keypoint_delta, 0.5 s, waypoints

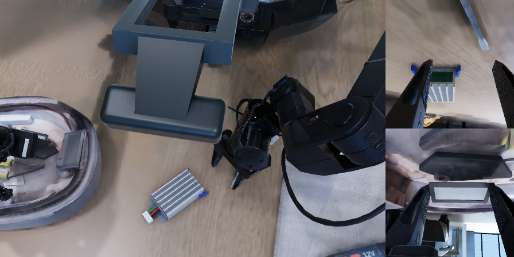R -335 650 359, 14 87 48, -97 2 26, 63. L 74 722 324, -26 95 -20, 61 0 -80, 60. Camera 758, 0 86 52, 100 0 0

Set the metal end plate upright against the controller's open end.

R582454507515479515557536414 L500500500503500496498500503
